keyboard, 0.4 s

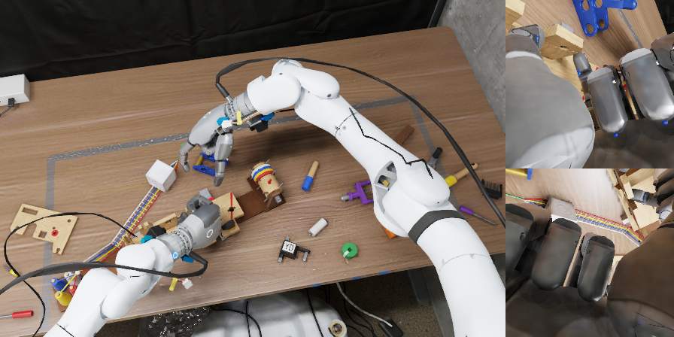R -105 949 489, 2 89 -46, 78 -30 -55, 77, tips -73 -118 233, -71 -211 234, -30 -145 134, -9 -147 130, 10 -154 122. L -142 1055 442, -37 50 78, 90 -3 44, 35, tips -62 146 224, -63 194 226, -30 153 127, -9 155 123, 10 161 115. Camera 1131, 0 88 47, 100 0 0

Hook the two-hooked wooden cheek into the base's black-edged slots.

R> z3 L> d4 r1 w2 l1 x35
